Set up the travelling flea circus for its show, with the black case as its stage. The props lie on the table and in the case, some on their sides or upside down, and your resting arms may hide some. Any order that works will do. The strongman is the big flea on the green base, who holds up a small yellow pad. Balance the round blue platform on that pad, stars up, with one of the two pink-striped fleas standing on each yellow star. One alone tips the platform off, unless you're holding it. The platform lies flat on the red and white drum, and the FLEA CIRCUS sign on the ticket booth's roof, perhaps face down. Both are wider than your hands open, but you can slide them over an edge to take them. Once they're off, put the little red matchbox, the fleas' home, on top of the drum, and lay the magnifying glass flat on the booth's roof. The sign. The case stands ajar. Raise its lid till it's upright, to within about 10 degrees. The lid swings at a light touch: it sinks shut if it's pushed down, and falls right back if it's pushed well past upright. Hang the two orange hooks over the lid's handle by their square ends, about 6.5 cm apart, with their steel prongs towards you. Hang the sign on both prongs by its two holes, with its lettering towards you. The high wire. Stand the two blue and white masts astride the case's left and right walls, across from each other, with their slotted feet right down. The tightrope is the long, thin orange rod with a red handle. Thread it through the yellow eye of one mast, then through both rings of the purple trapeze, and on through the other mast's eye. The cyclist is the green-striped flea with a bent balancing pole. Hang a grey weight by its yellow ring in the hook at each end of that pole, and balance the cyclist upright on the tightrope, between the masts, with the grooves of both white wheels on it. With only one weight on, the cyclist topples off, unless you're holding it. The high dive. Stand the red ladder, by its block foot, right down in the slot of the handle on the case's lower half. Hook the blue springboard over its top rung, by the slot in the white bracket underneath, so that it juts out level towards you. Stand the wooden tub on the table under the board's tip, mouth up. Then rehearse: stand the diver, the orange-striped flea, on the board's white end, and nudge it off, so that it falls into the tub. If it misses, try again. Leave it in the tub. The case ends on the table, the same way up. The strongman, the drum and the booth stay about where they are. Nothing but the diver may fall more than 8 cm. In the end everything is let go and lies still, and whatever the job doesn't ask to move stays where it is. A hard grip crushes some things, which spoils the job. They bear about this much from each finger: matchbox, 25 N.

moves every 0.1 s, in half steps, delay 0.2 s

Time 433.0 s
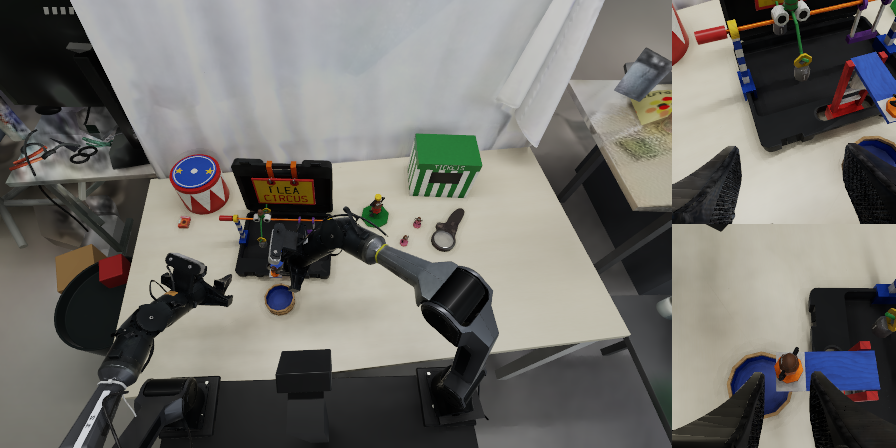C558 R465695343438578507505495600025 L430693336525564573594500467060

R500502504
R500504506500504500500
R497508514500506500489
R493512520500508500489
R491516528502510500487
R488518531502510502492
R488514533502510502495
R488510533504510502500
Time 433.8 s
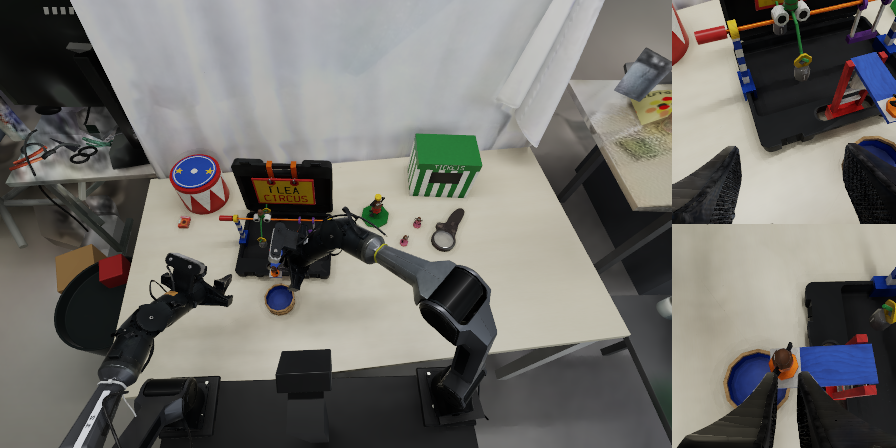C558 R466697345439579508508497600009 L430693336525564573594500467060

R485508527504508502495
R481510521504506502500
R477514517
R473518515
R471518512
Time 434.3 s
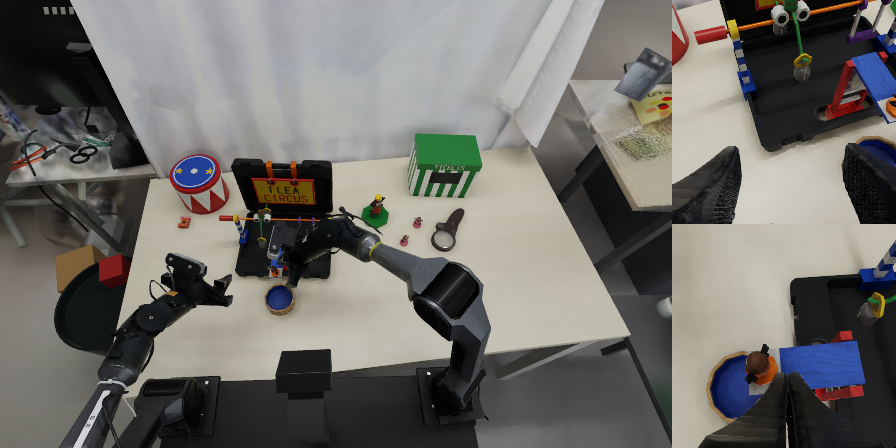C558 R465700348440579510513497599000 L430693336525564573594500467060

R470518508
R472512500
R476506495
R480502491
R485502487
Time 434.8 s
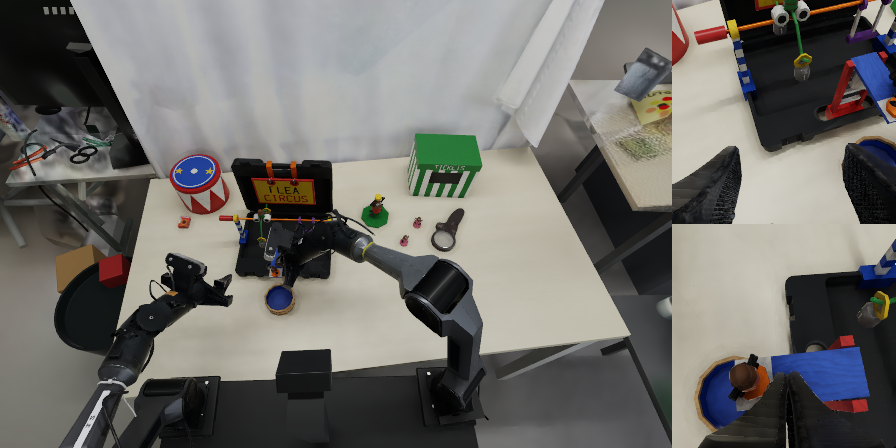C558 R462704350441580511513496599000 L430693336525564573594500467060

R487504483
R489500481
R489496481
R489494481
R489496481
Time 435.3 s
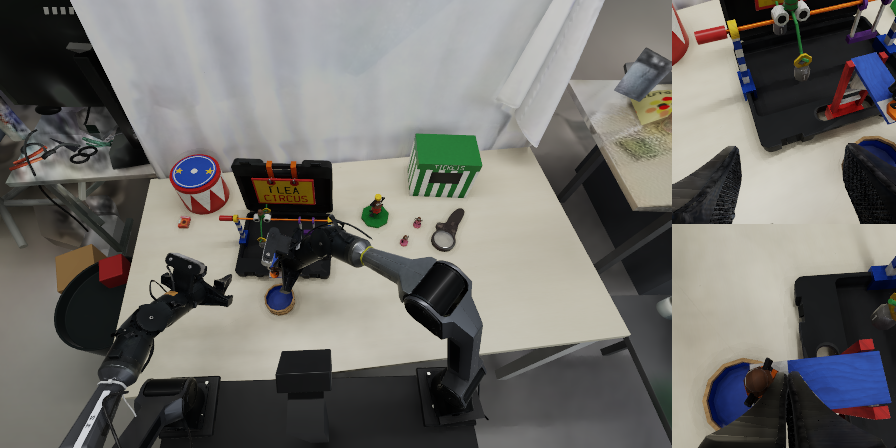C558 R461705347441580511513496599000 L430693336525564573594500467060

R489496483
R489496483
R491496485
R491496487
R492496492
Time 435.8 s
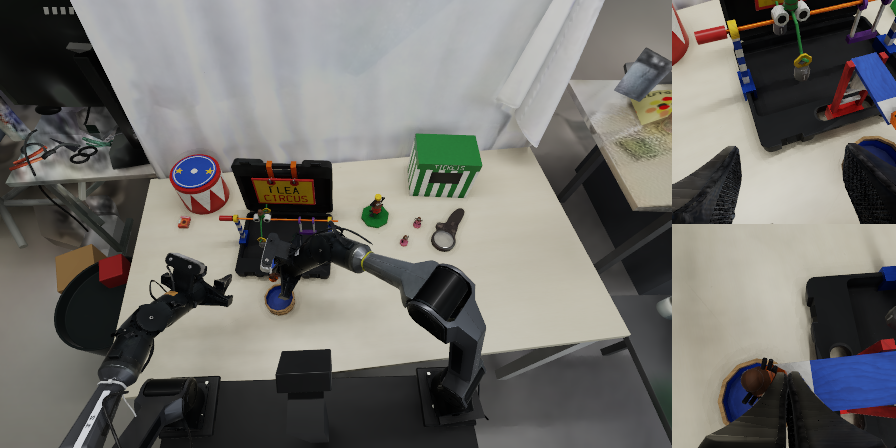C558 R461705343441580511514496599000 L430693336525564573594500467060

R492496496
R492496500
R494492502
R498488502
R500480500
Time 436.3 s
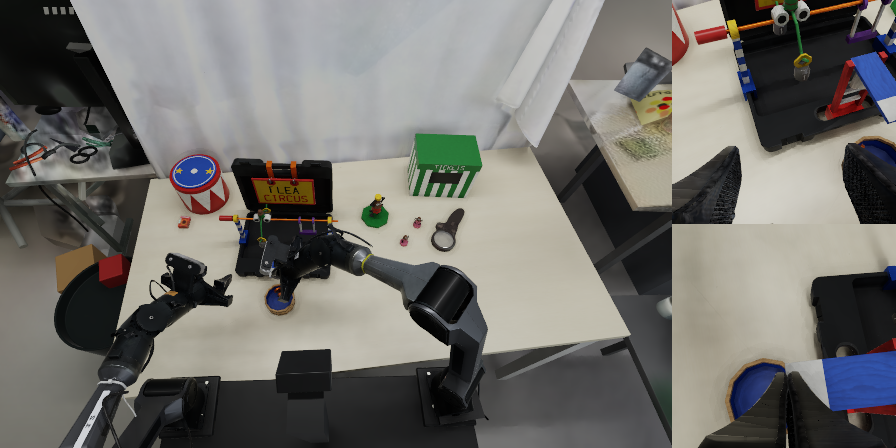C558 R461705342440580511514496599000 L430693336525564573594500467060

R504476500
R506474496
R508472494
R510470495
R510466497
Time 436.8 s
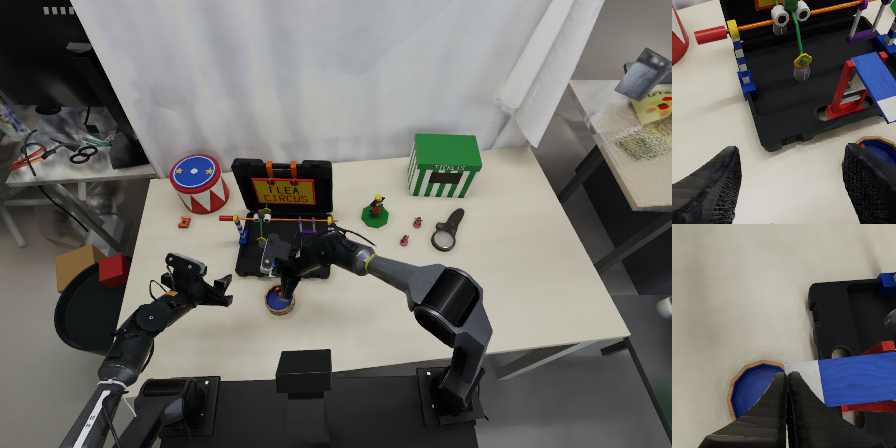C558 R462702341440579512514495599000 L430693336525564573594500467060

R508472500
R502480502
R498486504
R496490504
R496490504
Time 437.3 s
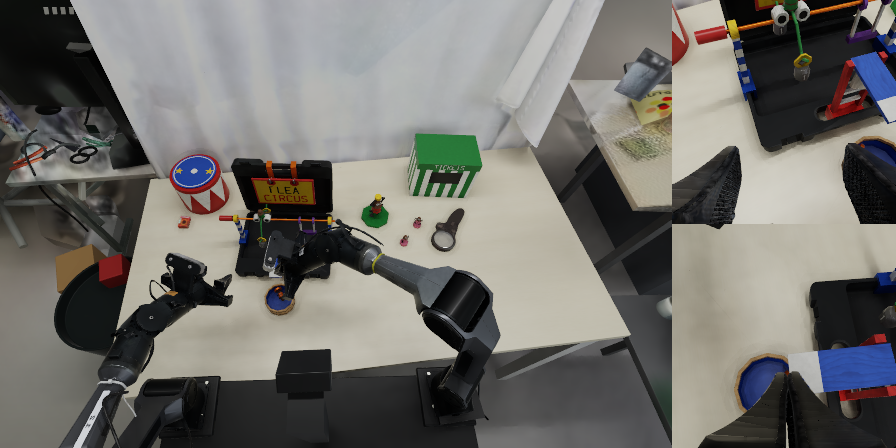C558 R464698340440579512514496599000 L430693336525564573594500467060

R496490504
R496490502
R496494502
hold
hold
hold
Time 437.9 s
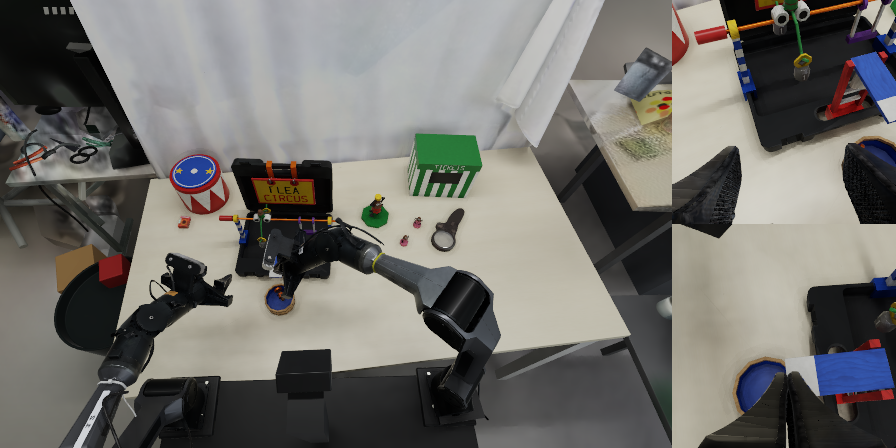C558 R464696341440579512514495599000 L430693336525564573594500467060

hold
R516506503502506500514
R534512510504510498511
R557520519508518496536
R573524530514524497529
R580526532516528497516
R582524534516528497533
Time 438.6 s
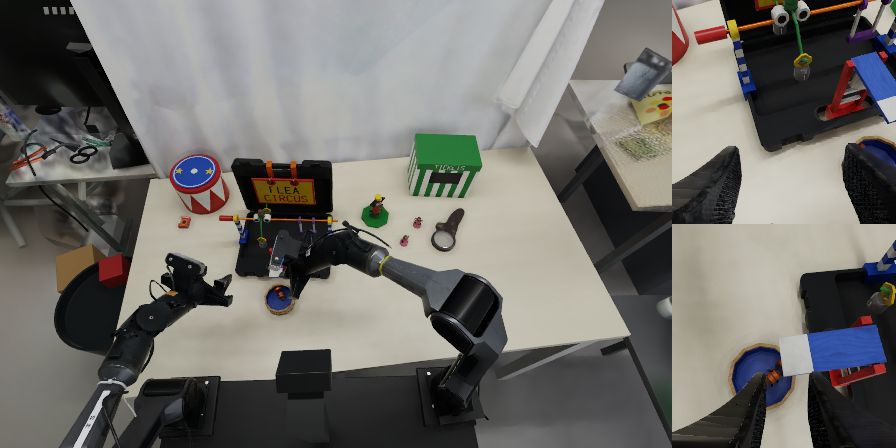C558 R469698342441579517519493598030 L430693336525564573594500467060

R582524534516526499531
R582524534516526499517
R561518525514520499500
R561516525514520501521
R569518528514520501521
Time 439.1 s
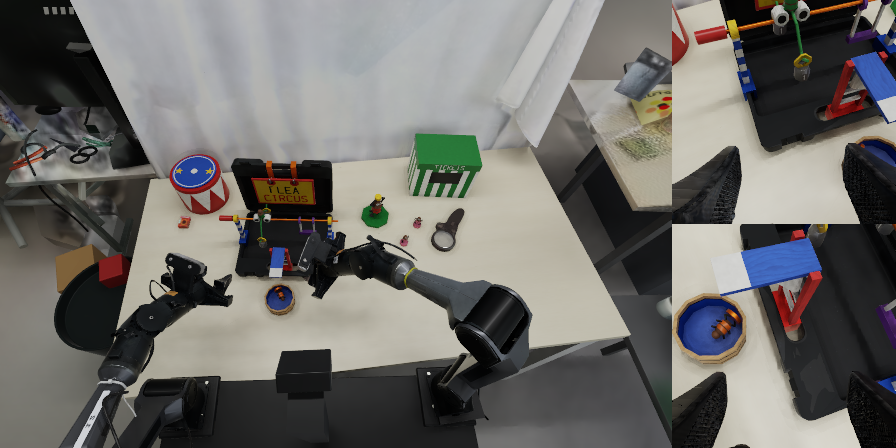C558 R486703347448579534535483592069 L430693336525564573594500467060

R580522530516522501510
R561516523512518501500
R559516523512518503500
R567516526512520503500
R579520528514524503500
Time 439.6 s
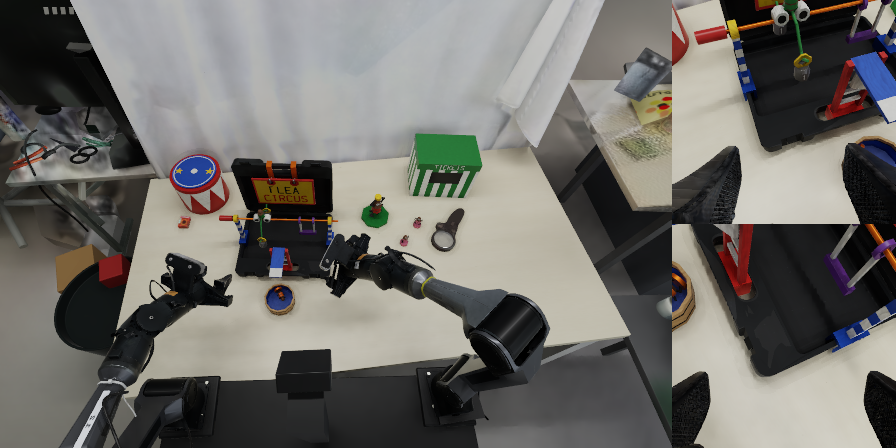C558 R500706352455576547547476585089 L430693336525564573594500467060

R563516523512518503500
R563516523512518503500
R569518524512520505500
R581520526512524505500
R559514519508516504500
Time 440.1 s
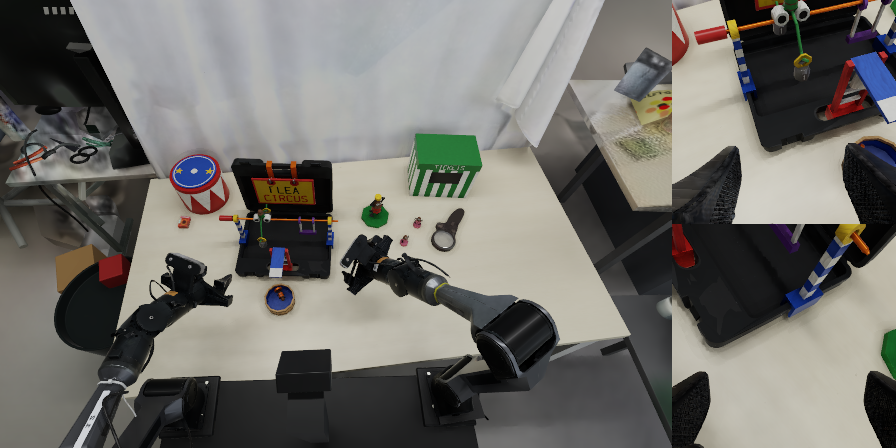C558 R514710356461572557559471576089 L430693336525564573594500467060

R557514517508516506500
R565516520508520508500
R577520522508524508500
R557518517506518506500
R557522515506518508500
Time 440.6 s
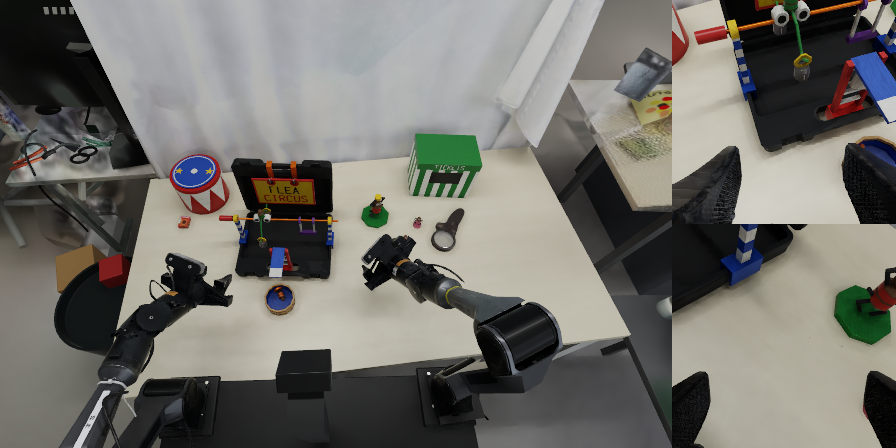C558 R529713361469568567571470564089 L430693336525564573594500467060

R565526518503520510500
R577528520503524510500
R555522513504518508500
R555522513503518510500
R563524515503520514500
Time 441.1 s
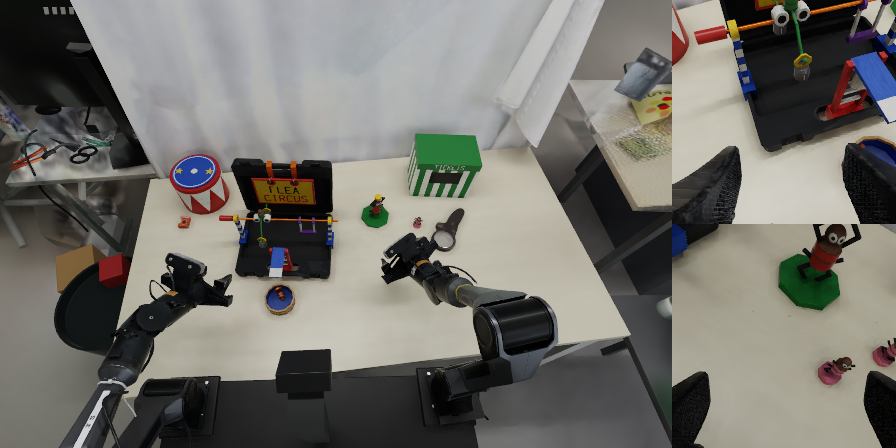C558 R543716365477564573582472551089 L430693336525564573594500467060

R575528518503524516500
R553522511503516512500
R551520511503516514500
R559522511503518516500
R573526516505524520500
